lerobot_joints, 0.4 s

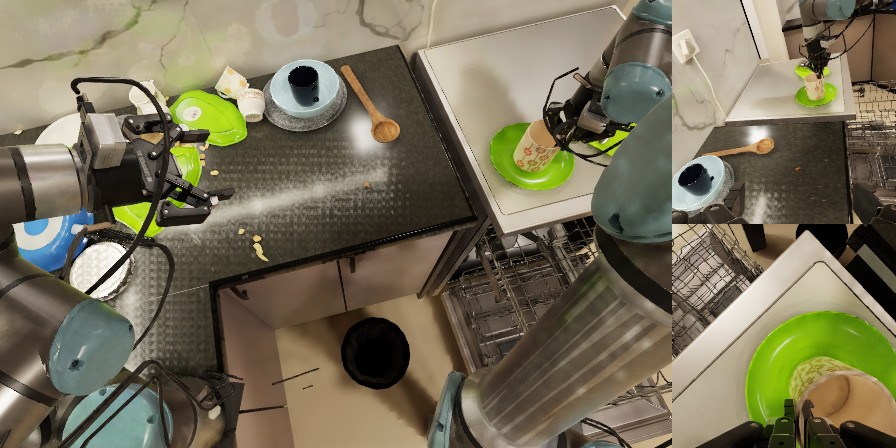R joints 69 -66 99 -123 -90 3, 610 -394 84, 0 0 -100, 41 91 0, 8. L joints 70 -130 143 -153 -113 -145, 349 209 338, 53 -61 -59, -83 -50 -24, 88. Camera 77 -10 771, 41 10 -91, 11 -99 -6
{"right_j1.pos": 69.4, "right_j2.pos": -65.7, "right_j3.pos": 99.0, "right_j4.pos": -123.3, "right_j5.pos": -90.1, "right_j6.pos": 3.4, "right_grip.pos": 9, "left_j1.pos": 70.1, "left_j2.pos": -130.2, "left_j3.pos": 143.2, "left_j4.pos": -153.2, "left_j5.pos": -113.1, "left_j6.pos": -144.8, "left_grip.pos": 100}

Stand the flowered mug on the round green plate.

{"right_j1.pos": 69.4, "right_j2.pos": -65.7, "right_j3.pos": 99.0, "right_j4.pos": -123.3, "right_j5.pos": -90.1, "right_j6.pos": 3.4, "right_grip.pos": 54, "left_j1.pos": 70.1, "left_j2.pos": -130.2, "left_j3.pos": 143.2, "left_j4.pos": -153.2, "left_j5.pos": -113.1, "left_j6.pos": -144.8, "left_grip.pos": 100}
